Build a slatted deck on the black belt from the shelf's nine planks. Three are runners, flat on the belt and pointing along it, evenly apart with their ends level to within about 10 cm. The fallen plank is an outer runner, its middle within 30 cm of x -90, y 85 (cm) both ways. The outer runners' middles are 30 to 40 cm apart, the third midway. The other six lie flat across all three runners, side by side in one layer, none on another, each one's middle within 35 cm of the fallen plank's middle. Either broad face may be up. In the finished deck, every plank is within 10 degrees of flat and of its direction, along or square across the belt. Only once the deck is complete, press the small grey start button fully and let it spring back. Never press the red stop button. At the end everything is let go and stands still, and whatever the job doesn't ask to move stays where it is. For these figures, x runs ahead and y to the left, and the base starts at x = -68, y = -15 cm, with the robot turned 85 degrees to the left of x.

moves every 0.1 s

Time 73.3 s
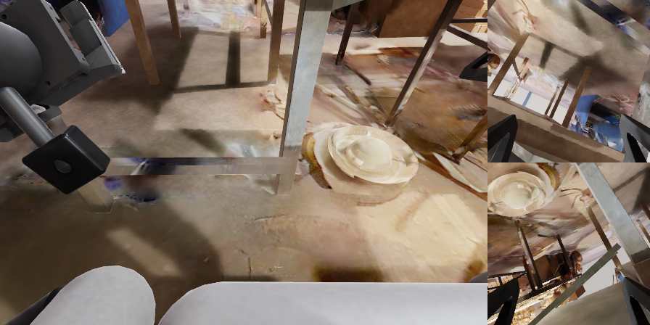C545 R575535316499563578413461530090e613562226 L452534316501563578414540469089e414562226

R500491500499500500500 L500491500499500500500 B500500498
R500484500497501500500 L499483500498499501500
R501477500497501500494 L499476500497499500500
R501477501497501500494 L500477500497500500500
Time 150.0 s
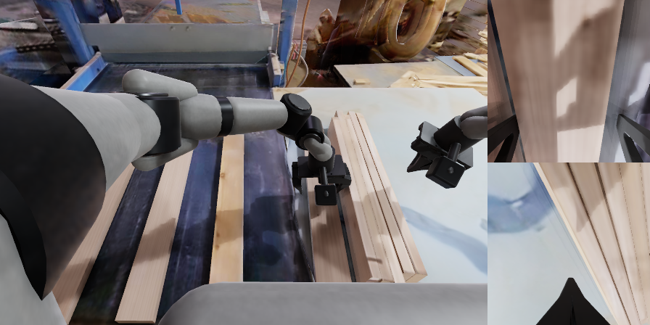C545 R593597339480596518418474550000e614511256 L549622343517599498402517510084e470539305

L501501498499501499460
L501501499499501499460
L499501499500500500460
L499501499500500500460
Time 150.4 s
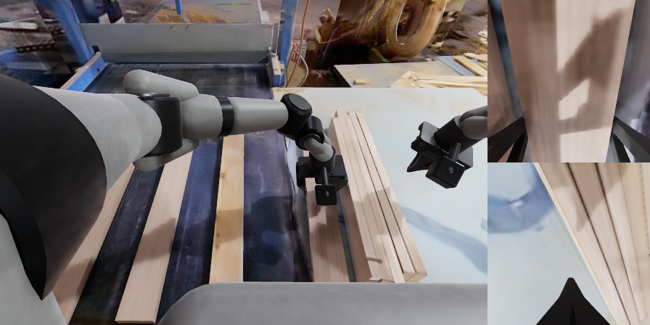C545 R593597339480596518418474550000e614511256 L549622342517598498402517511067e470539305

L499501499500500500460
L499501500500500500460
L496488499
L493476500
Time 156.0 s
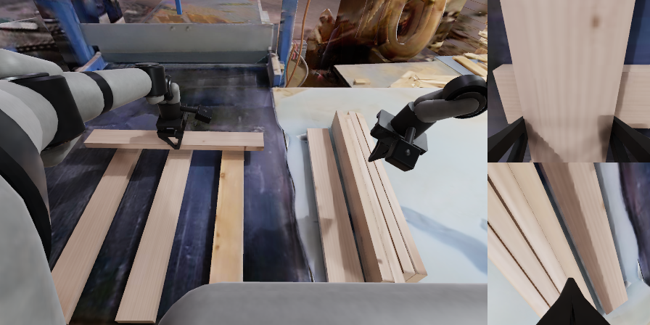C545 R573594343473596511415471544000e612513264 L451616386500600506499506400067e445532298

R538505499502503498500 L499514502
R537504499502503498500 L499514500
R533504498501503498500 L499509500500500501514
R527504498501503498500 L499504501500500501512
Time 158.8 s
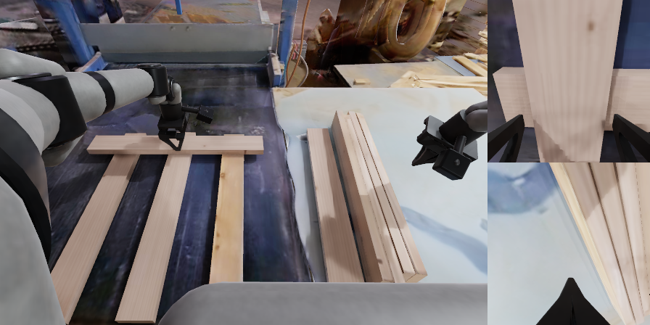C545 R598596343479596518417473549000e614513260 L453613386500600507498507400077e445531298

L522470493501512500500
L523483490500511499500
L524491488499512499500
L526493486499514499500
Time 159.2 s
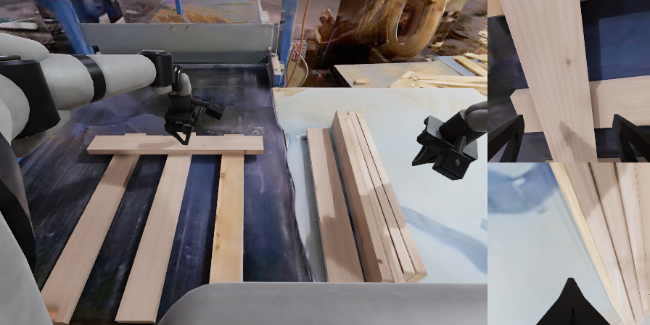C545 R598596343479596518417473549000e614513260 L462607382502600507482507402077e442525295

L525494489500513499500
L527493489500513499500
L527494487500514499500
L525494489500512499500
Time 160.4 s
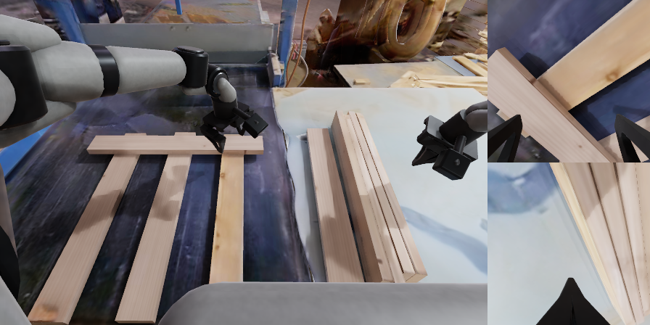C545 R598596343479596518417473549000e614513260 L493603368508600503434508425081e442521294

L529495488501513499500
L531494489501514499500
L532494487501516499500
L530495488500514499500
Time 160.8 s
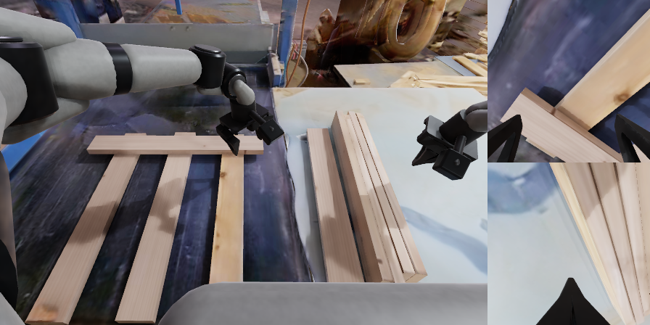C545 R598596343479596518417473549000e614513260 L504601363510599503421510439081e445521296

L532495487501514499500
L532494487501515499500
L529493488501514498500
L531494487501514498500
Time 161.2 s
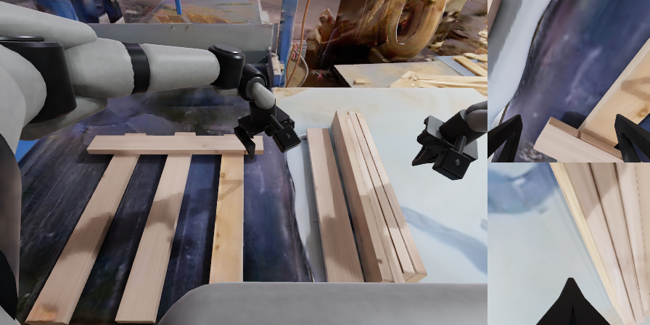C545 R598596343479596518417473549000e614513260 L515601358512599501412511454081e448522297

L532494487502515499500
L531493488501513498500
L533492487501514498505
L533492487502516498505
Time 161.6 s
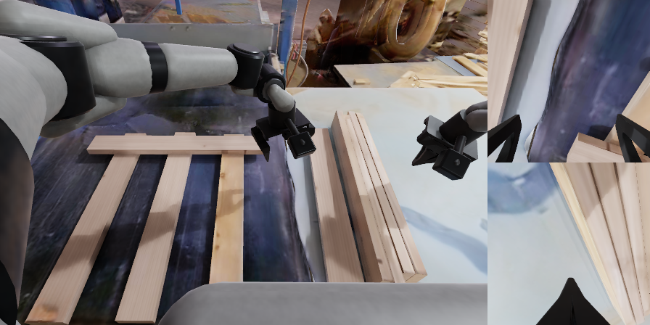C545 R598596343479596518417473549000e614513260 L526599353514599500405513472083e452522299

L529494489502513498500
L530494489502513498500
L532494488502515498500
L530494489501513498500
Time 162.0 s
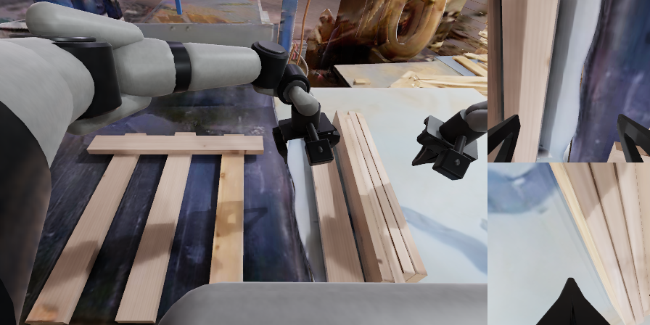C545 R598596343479596518417473549000e614513260 L538597348515599499402515491084e458524302

L526498491501511498500
L523503493501510499500
L523504491501510499500
L520501492501508498500
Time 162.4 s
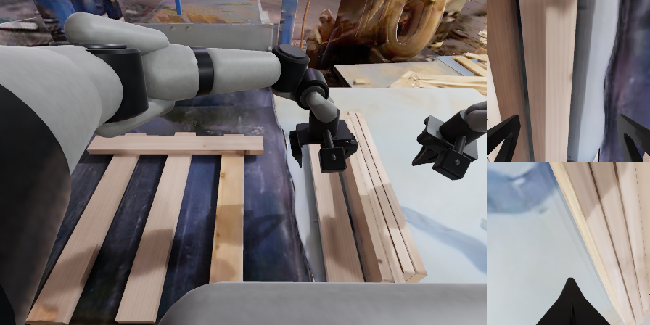C545 R598596343479596518417473549000e614513260 L546599344516599498401516505084e463526303

L513504497501504498500
L507507501
L505508501
L505507500
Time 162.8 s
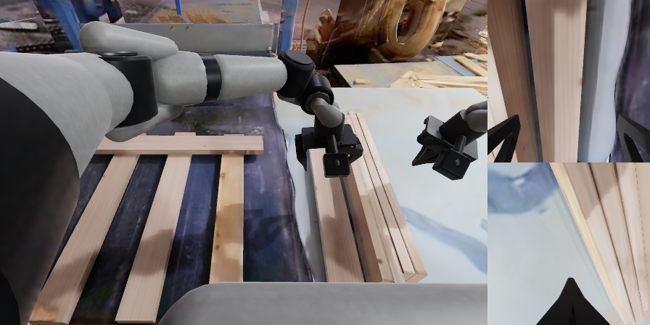C545 R598596343479596518417473549000e614513260 L548601344517599499402517508084e465528304

L505506500500501500500
L504506500
L503507500
L503506499
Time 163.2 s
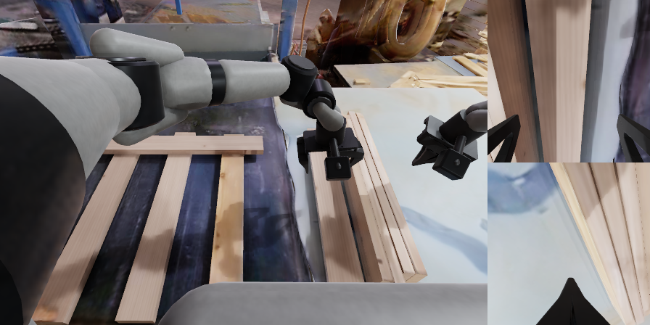C545 R598596343479596518417473549000e614513260 L549603344517599499402517508084e467529304

L502504499
hold
hold
hold
L504511500
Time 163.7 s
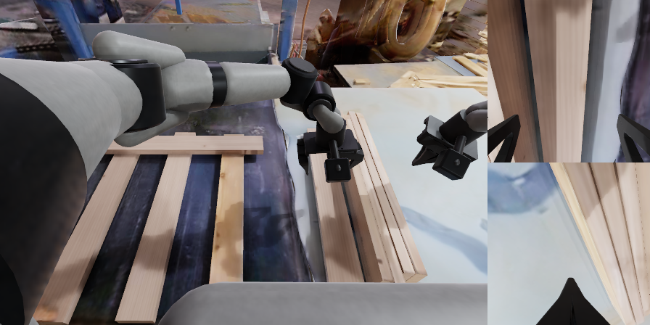C545 R598596343479596518417473549000e614513260 L550604344517599499402517508084e467530305

L507522500
L509529498
L510528498
L509525498
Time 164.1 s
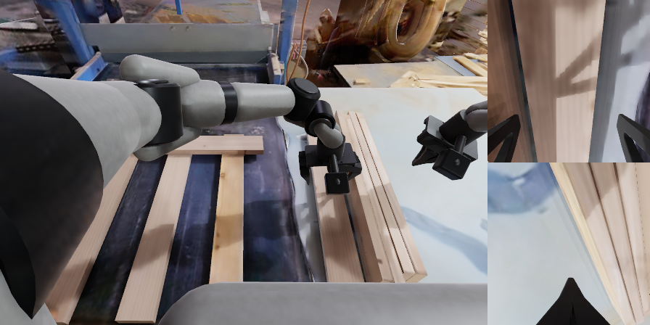C545 R598596343479596518417473549000e614513260 L552615344517599499402517508084e471536305

L508524498
L505518499
L504512499
L502505500
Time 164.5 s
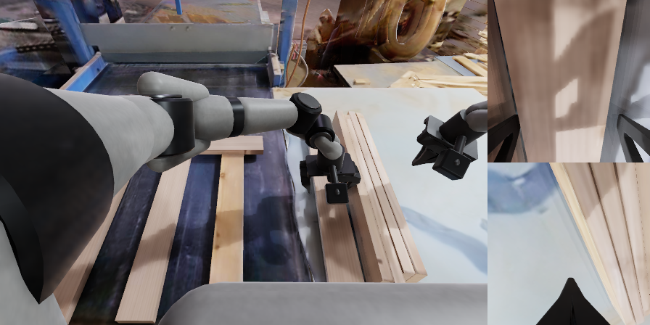C545 R598596343479596518417473549000e614513260 L554622343517599498402517508084e474540305

L501503500
L501501500500501499460
L501500500500501499460
L500500500500500500460
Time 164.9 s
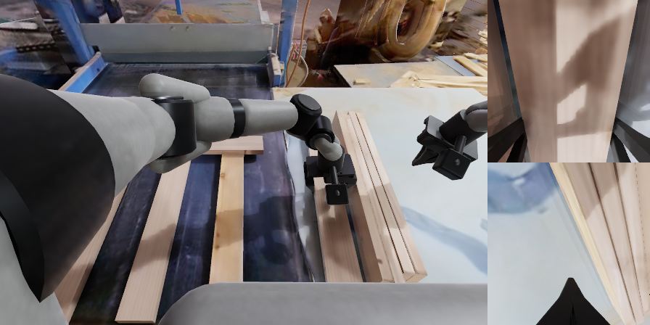C545 R598596343479596518417473549000e614513260 L555622343518598499402518509067e474541305

L500500500500500500460
L500500500500500500460
L500500500500500500460
L496487501
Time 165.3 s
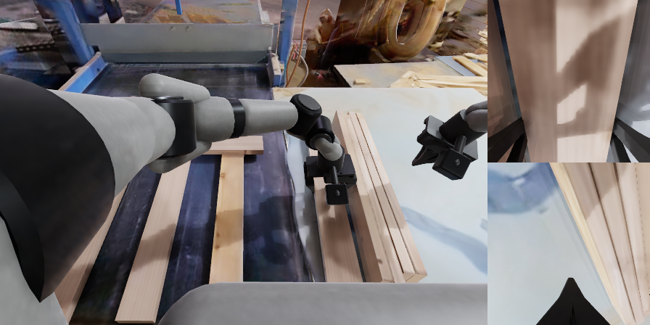C545 R598596343479596518417473549000e614513260 L555622343518598498402518509067e474540305

L493475501
L483463502500500503490
L476456506502500506490
L475463507502500507490
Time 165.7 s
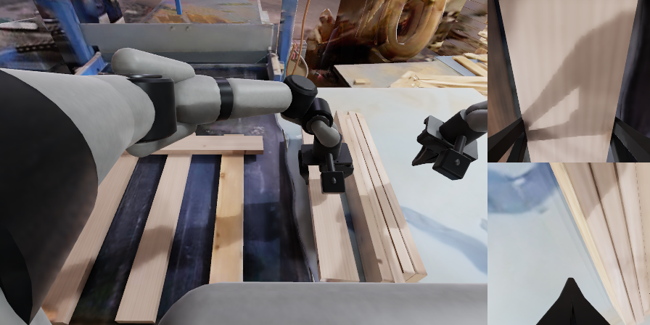C545 R598596343479596518417473549000e614513260 L547611343511599498401511509067e469533305

L479472505502500506490
L488485502501500503490
L497491500
L501496499
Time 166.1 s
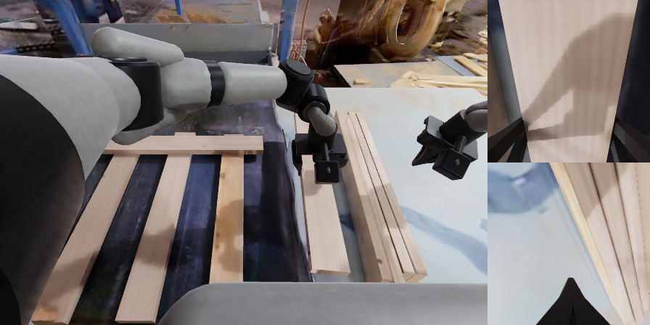C545 R598596343479596518417473549000e614513260 L543607345507600499401507508067e467529304

L501496498
L501496498
L501496498
L500496500
L500497501
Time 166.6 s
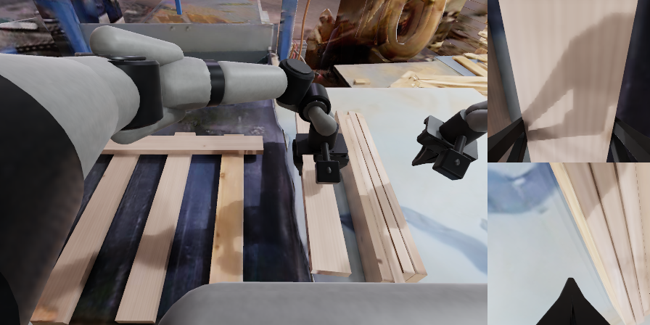C545 R598596343479596518417473549000e614513260 L543606344507600499401507508067e466528304

hold
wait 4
R486501501499499501500 L488499503500496500490
R472503503497497503500 L477500505499491500490
R464505504496495504500 L465502510499487501490
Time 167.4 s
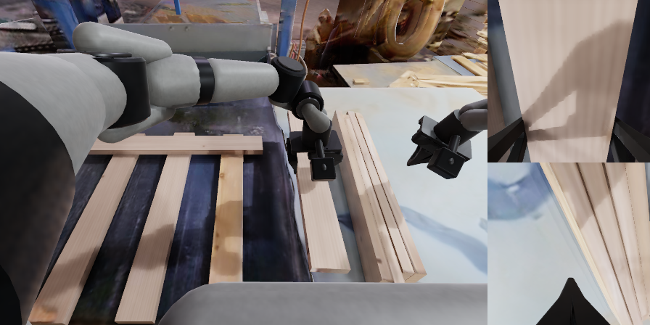C545 R593597344477596515417472549000e613513262 L538605345508600499400508501067e462527303

R458505504496494505500 L461503510499486501490
R461504503496494504500 L462503509499487501490
R464506503496495504500 L463502509499487500490
R463508503496495504500 L464501509500486500490
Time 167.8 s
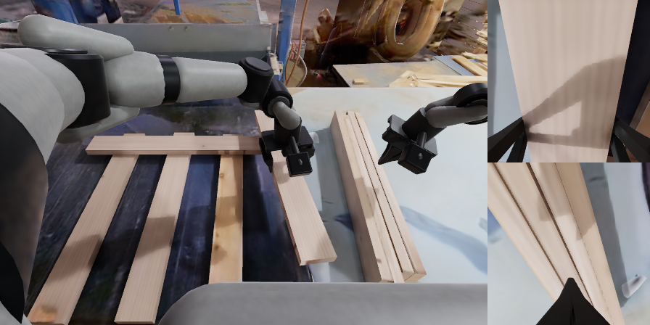C545 R578598346470595509415469543000e611516268 L523606349507600499402506483067e453525300

R466508502496495504500 L465501509500487500490
R477512501497497502500 L464502508499487500490
R486516501 L463502509499486500490
R491517501499499501500 L464502508499486500490
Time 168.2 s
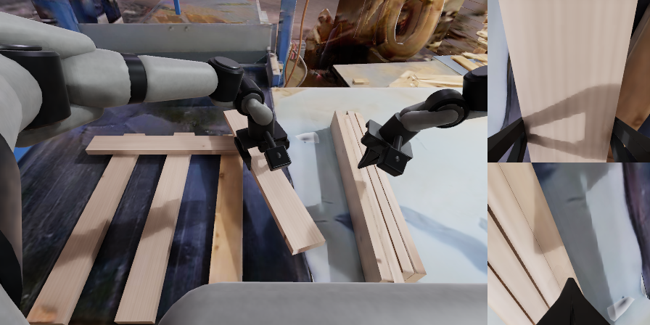C545 R569603346467594504414468541000e610520272 L510606352507600499406506465067e445523296

R495513501 L464502508499487500490
R498508501 L464502508500487500490
R499504502 L465502509500487500490
R500503501 L464502508499486500490
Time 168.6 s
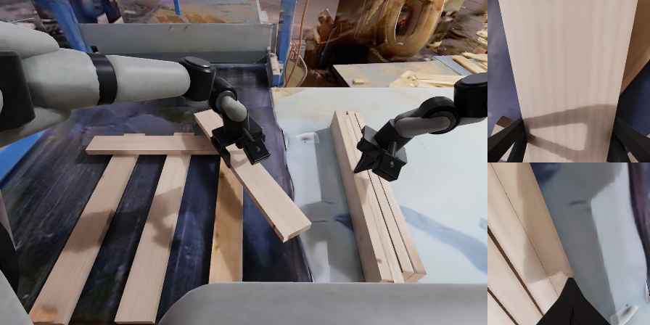C545 R568606346466594503414468540000e609522274 L496607355507600499414506450067e440521292

R500505499 L463502508499486500490
R500506499 L462503509499486501490
R497507498 L461503510499485501490
R494508496 L460503511499484500490
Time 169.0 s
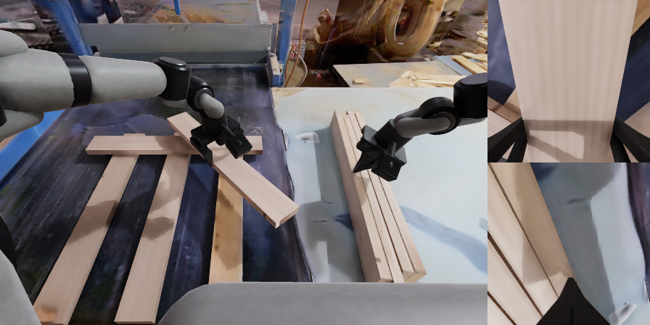C545 R568606346466594505415467540000e609522274 L484607358507600499424505435067e436520289

R494509495 L462502510500486500490
R485509494 L461503510500484501490
R477510493 L462504510500481501490
R481509493 L474503508500487501490
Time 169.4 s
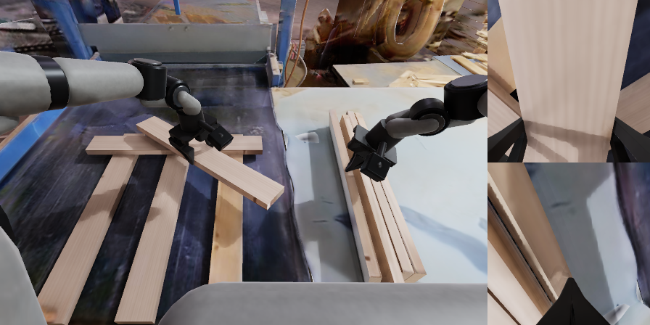C545 R562606347465593506415465540000e609522274 L470608361506600499439503421067e432520287

R484500495497499499500 L477504506500487501490
R484489500 L477505506501483501490
R483477504 L473507507501480502490
R482469507 L474508505501480502490
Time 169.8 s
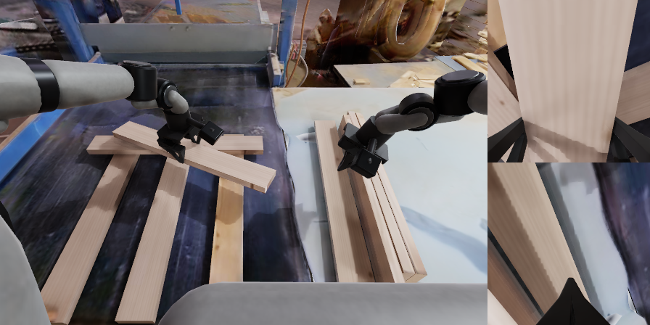C545 R557602346466594503415468542000e608520275 L462609364505600502458504409067e431520285

R499470504 L479510503501480502490
R515473502501500499500 L480509503502480502490
R529483497502502498500 L482508502501482502490
R538493495502504496500 L486508501501485501490
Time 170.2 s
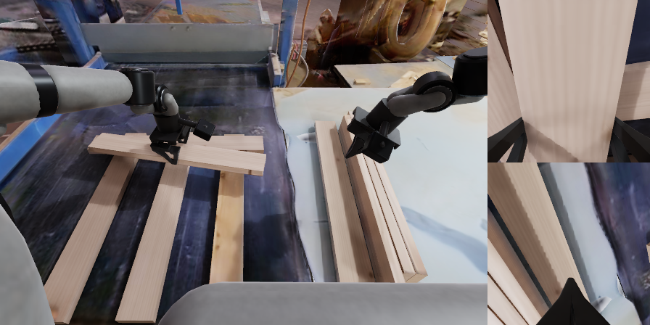C545 R562594346467594505415468542000e609516272 L455611366502600505484505401067e431521285

R535498494502503497500 L489508501501488501490
R532500493502502498500 L491511501501490501490
R534502493503503497500 L492515501501491501490
R534503493502504497500 L493516501501492501490
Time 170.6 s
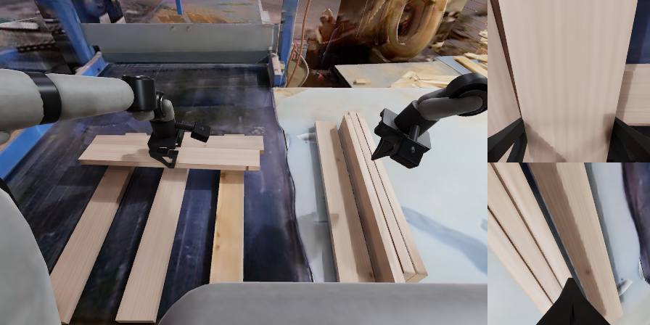C545 R576594344472595510415471544000e611513266 L452615366500600506497506400067e430523286

R534503492502504498500 L496515502501495500490
R534502492502503498500 L498513503
R534504492502503497500 L498512502
R533503494502503497500 L499508501500500501514
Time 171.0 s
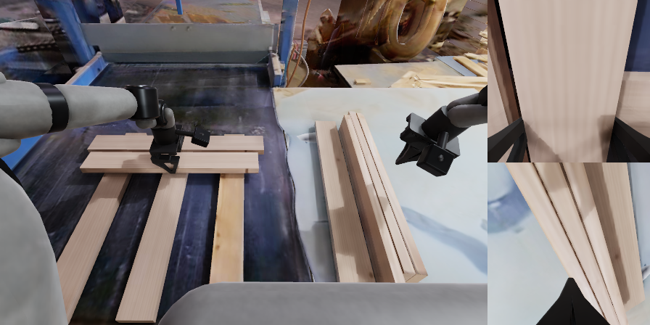C545 R589594342476596514416472546000e613512261 L451620366501600506500506400067e431526286

R526503494502502499500 L499504502501500501512
R522503495501503499500 L499502502501500501511
R519502496 L498502501
R514500498501501499500 L498502500
